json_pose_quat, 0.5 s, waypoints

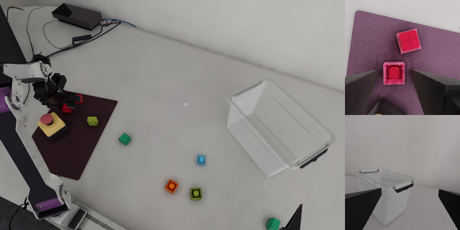R 239 -294 222, 100 1 -1, 1 -99 12, 89. L 307 569 26, 16 8 -98, 37 -93 -1, 52. Camera 34 -34 729, 50 24 -83, 44 -90 0
{"right": {"position": [0.239, -0.294, 0.222], "rotation": [0.038, 0.710, 0.044, 0.702], "gripper": 0.089}, "left": {"position": [0.307, 0.569, 0.026], "rotation": [0.022, -0.978, -0.188, -0.085], "gripper": 0.052}}

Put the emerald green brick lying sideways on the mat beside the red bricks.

{"left": {"position": [0.302, 0.557, 0.070], "rotation": [0.016, -0.980, -0.178, -0.084], "gripper": 0.054}}
